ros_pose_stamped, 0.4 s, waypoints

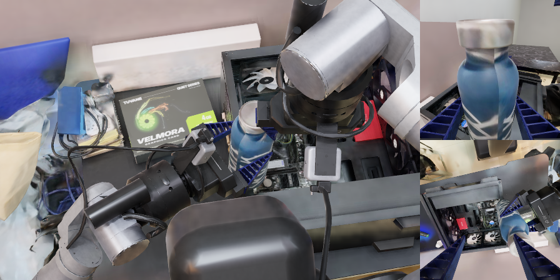R 279 -166 515, 0 0 -100, 17 98 0, 80. L 342 -116 386, 40 -91 -5, -91 -40 0, 71. Camera -70 30 1332, 41 -7 -91, -16 -99 0
right_pose: {position: {x: 0.2791, y: -0.1656, z: 0.5147}, orientation: {x: 0.087, y: 0.996, z: -0.001, w: 0.000}}
right_gripper: {position: 0.0797}
left_pose: {position: {x: 0.3423, y: -0.1163, z: 0.3859}, orientation: {x: 0.607, y: -0.394, z: 0.578, w: 0.377}}
left_gripper: {position: 0.0713}

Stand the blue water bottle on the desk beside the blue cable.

right_pose: {position: {x: 0.2793, y: -0.1656, z: 0.5147}, orientation: {x: 0.087, y: 0.996, z: 0.000, w: 0.001}}
right_gripper: {position: 0.0801}
left_pose: {position: {x: 0.3969, y: -0.0256, z: 0.3578}, orientation: {x: 0.658, y: -0.300, z: 0.629, w: 0.286}}
left_gripper: {position: 0.0580}
